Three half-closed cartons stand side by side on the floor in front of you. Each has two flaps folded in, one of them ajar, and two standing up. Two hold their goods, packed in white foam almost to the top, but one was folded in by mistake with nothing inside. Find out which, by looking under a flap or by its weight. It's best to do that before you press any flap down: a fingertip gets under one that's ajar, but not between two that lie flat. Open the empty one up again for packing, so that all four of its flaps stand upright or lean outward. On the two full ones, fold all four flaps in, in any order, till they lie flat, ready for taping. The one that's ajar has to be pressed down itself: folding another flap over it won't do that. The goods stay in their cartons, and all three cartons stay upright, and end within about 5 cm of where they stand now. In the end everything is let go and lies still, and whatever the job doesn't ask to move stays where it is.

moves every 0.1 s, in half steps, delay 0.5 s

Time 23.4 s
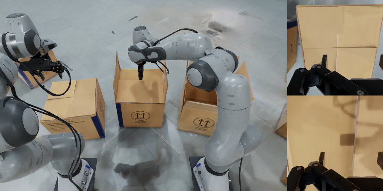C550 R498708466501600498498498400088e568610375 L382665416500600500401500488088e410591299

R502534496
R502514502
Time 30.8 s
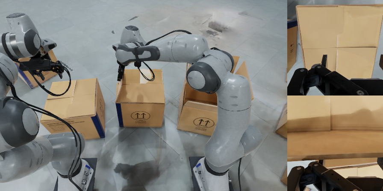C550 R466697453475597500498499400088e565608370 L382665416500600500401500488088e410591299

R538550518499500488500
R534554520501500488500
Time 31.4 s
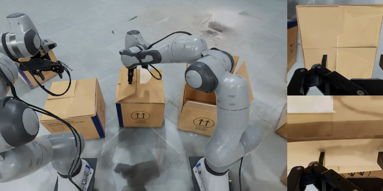C550 R482710458492600499498499400088e565610373 L382665416500600500401500488088e410591299

R521536512
R504528502
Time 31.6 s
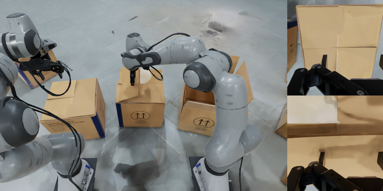C550 R485716460496600499498499400088e564612375 L382665416500600500401500488088e410591299

R498514498
R498508500
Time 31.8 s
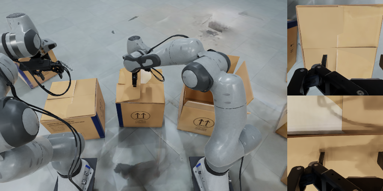C550 R490721462499600499498499400088e564614377 L382665416500600500401500488088e410591299

R511466487
R525424475
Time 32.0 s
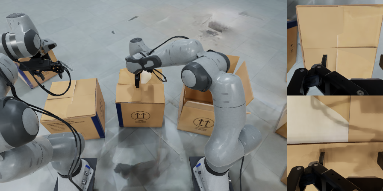C550 R493725464500600499498499400088e564615378 L382665416500600500401500488088e410591299

R536392464
R536396462
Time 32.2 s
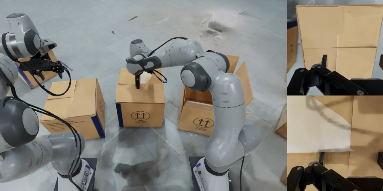C550 R493726464500600499498499400088e564615378 L382665416500600500401500488088e410591299

R532412465
R532410467
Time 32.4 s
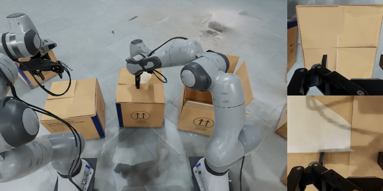C550 R494722463500600500498500400088e565612376 L382665416500600500401500488088e410591299

R532402465
R532404465
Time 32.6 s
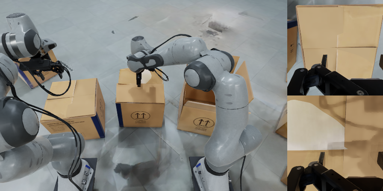C550 R497712460500600500498500400088e568608372 L382665416500600500401500488088e410591299

R518450480
R505490492
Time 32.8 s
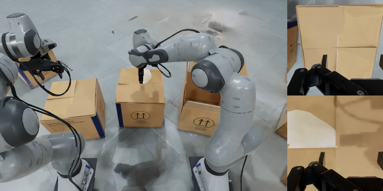C550 R500703457500600500498500400088e571602366 L382665416500600500401500488088e410591299

R496516502
R498504502
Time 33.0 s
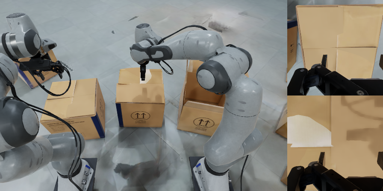C550 R504689453500600500498500400088e575597359 L382665416500600500401500488088e410591299

R502494500
hold
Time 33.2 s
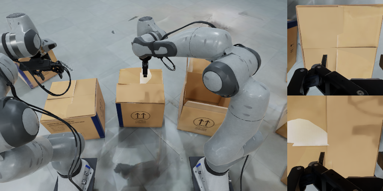C550 R506684451500600500498500400088e576596357 L382665416500600500401500488088e410591299

R500504500
hold
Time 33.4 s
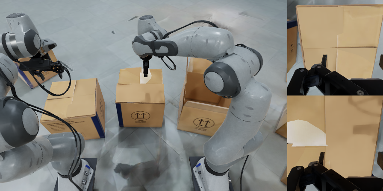C550 R505686451500600499498499400088e576596356 L382665416500600500401500488088e410591299

hold
hold
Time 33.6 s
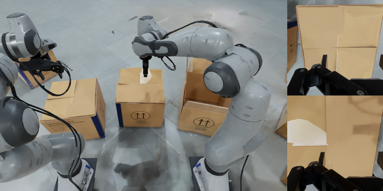C550 R506685451500600500498500400088e576596357 L382665416500600500401500488088e410591299

hold
hold
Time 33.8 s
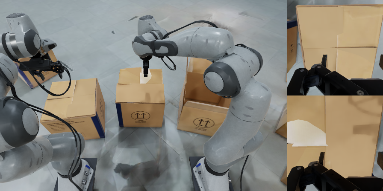C550 R506686451500600499498499400088e576596356 L382665416500600500401500488088e410591299

hold
hold
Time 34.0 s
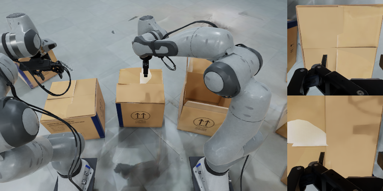C550 R506686451500600499498499400088e576596356 L382665416500600500401500488088e410591299

hold
hold
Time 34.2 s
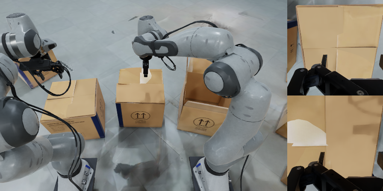C550 R506686451500600499498499400088e576596356 L382665416500600500401500488088e410591299

hold
hold
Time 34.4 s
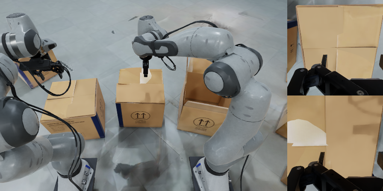C550 R506686451500600499498499400088e576596356 L382665416500600500401500488088e410591299

hold
hold
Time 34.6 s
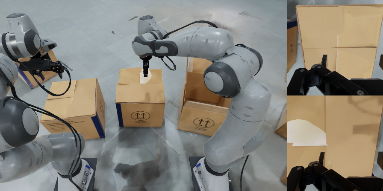C550 R506686451500600499498499400088e576596356 L382665416500600500401500488088e410591299

hold
hold
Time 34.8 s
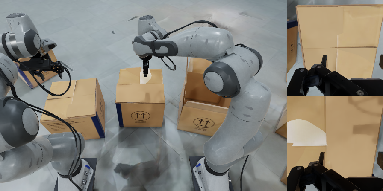C550 R506686451500600499498499400088e576596356 L382665416500600500401500488088e410591299

done
